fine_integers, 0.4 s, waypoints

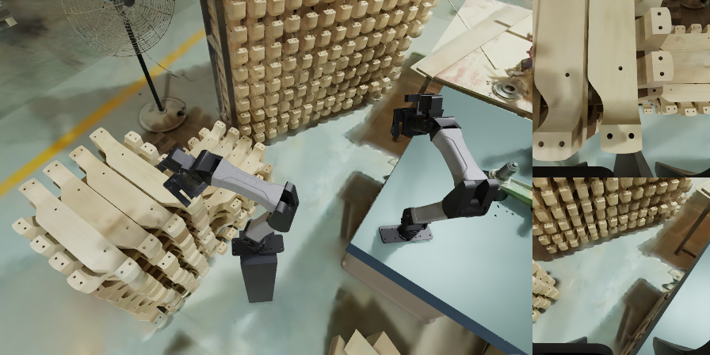R 332 -299 233, 74 -2 -67, -2 -100 1, 74. L 109 494 237, 33 40 -85, 76 -65 -1, 74. Camera -394 301 1109, 54 -5 -84, -9 -100 1
33186,-29927,23310,28534,-154,12647,7400,10935,49365,23712,-25576,-11720,-7104,7400

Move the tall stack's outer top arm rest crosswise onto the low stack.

33183,-29927,23303,28535,-154,12643,7400,9760,49515,22817,-26030,-12218,-6279,7400
